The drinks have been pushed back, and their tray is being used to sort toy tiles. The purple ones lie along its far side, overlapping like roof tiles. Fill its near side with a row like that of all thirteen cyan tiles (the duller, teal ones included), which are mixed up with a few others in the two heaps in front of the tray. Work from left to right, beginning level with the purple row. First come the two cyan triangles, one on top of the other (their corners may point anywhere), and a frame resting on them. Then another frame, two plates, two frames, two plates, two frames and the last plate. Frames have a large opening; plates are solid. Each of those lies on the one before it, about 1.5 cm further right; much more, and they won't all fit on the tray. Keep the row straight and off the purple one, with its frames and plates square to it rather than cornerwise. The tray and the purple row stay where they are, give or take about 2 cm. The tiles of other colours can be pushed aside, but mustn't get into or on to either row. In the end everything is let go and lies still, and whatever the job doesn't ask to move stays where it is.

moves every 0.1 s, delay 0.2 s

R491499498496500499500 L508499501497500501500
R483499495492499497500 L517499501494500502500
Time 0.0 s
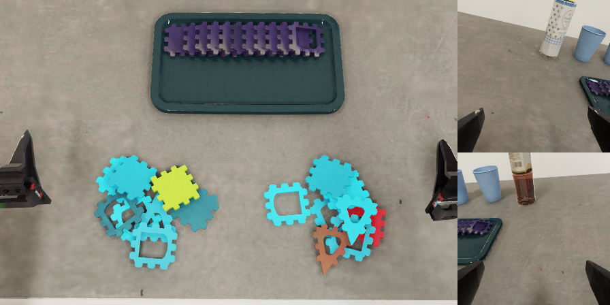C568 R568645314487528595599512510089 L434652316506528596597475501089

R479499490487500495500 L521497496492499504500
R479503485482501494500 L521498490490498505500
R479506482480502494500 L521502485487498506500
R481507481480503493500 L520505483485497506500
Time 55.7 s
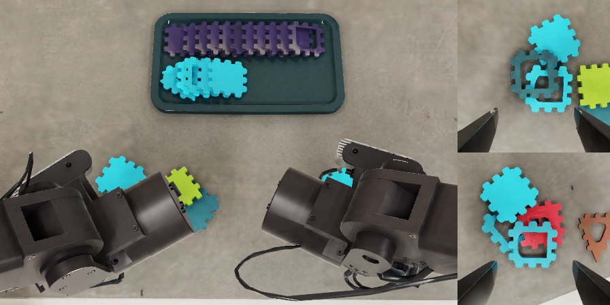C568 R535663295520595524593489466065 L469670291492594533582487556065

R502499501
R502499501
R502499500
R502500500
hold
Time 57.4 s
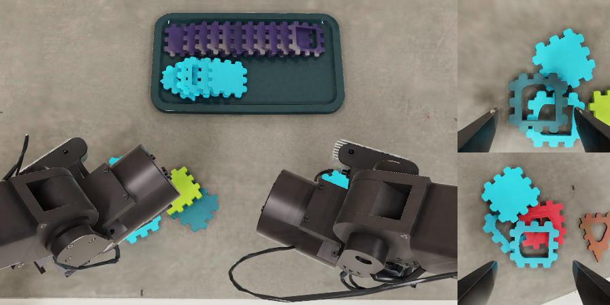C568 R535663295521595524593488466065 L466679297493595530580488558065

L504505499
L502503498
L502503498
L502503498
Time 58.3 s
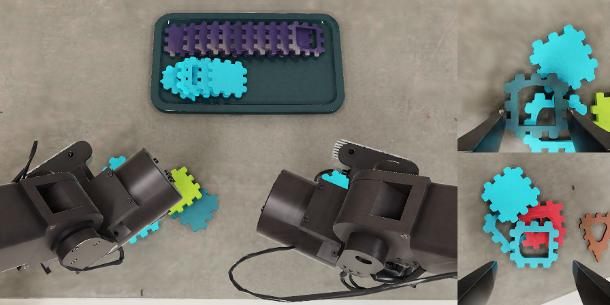C568 R535663295521595524593488466065 L467681298493595531580487558051

L502490498499500499491
L506481504499502501490
L509476511500503503490
L513479517499506506490
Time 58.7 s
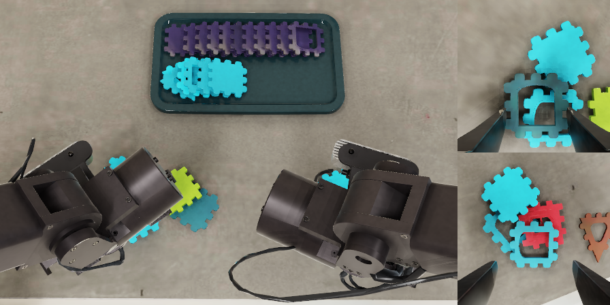C568 R535663295521595524593488466065 L468678298494595530580487558051

L515485519499508509490
L516488521499509510490
L516490523500509511490
L516491525500510511490
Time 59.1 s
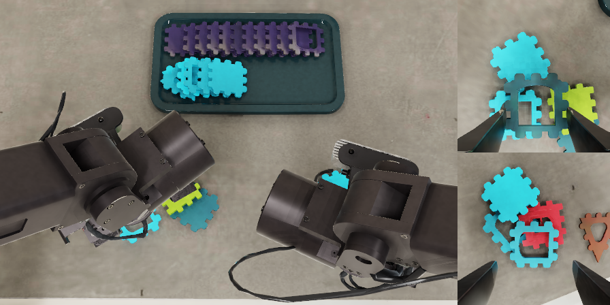C568 R535663295521595524593488466065 L475673303492596528585492552051

L516492525500510511490
L516493524500510510490
L515495524500509510490
L516495525500509511490
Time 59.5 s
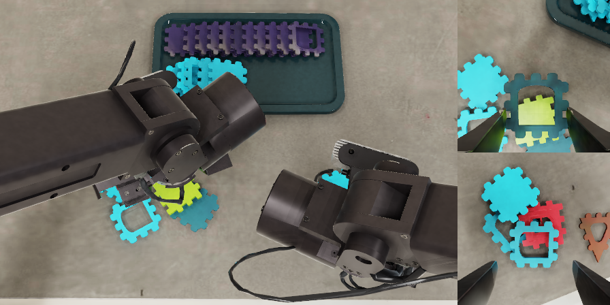C568 R535663295521595524593488466065 L484670313485595528592503540051

L516496525500509511490
L515496525500510511490
L515497524500510511490
L513498522500510511490
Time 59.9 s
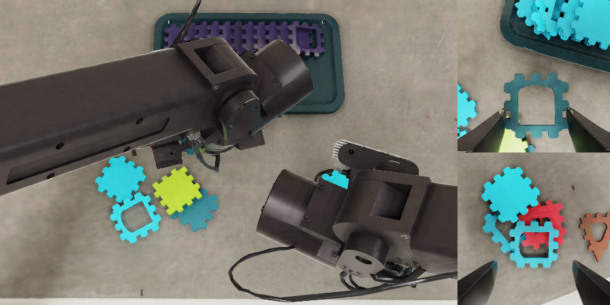C568 R535663295521595524593488466065 L492670323479594528595513529051

L511498520499509511490
L503498512500506509490
L501498509500506509490
L503498511500507510490
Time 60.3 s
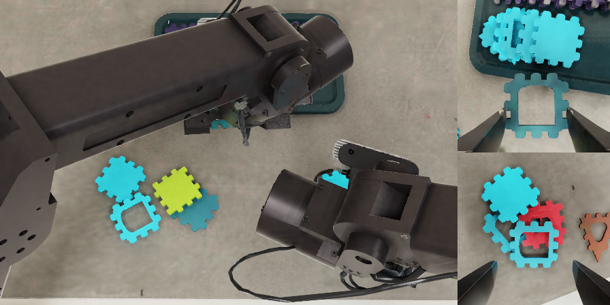C568 R535663295521595524593488466065 L498670329474592530596521519051

L501498509500506507490
L500498506500506508490
L501498508500508509490
L502499508500508509490
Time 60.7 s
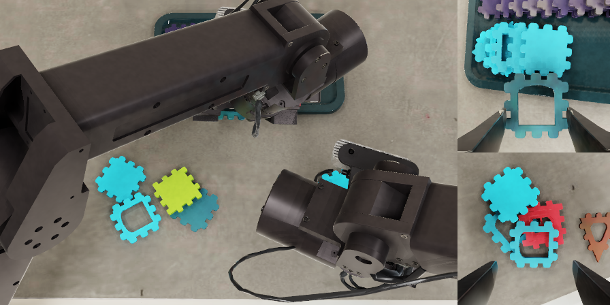C568 R535663295521595524593488466065 L499670332470590530595528512051

L501499506500506508490
L501498506501504506490
L501498506501502504490
L501499507501501503490
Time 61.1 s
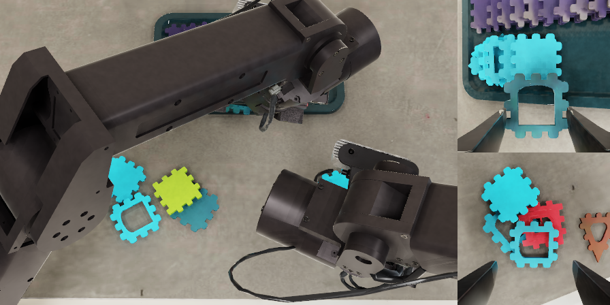C568 R535663295521595524593488466065 L501671335466588532594534504051

L500499507
L498499505
L497498503
L496498503
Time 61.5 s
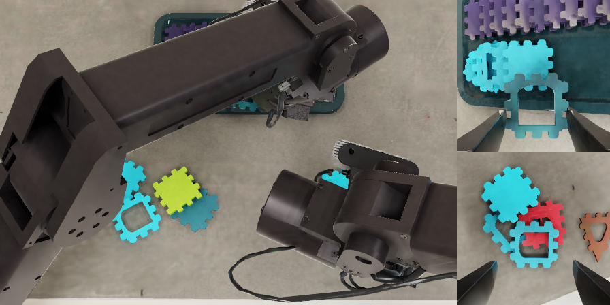C568 R535663295521595524593488466065 L503671336466588532594535503051

L496498503
L496498503
L496498502
L497499502
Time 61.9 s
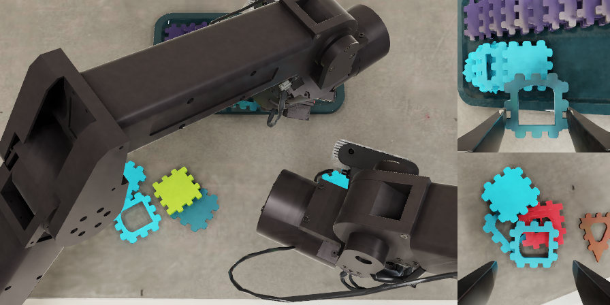C568 R535663295521595524593488466065 L503671337466588533594535503051

L498499501
hold
hold
hold
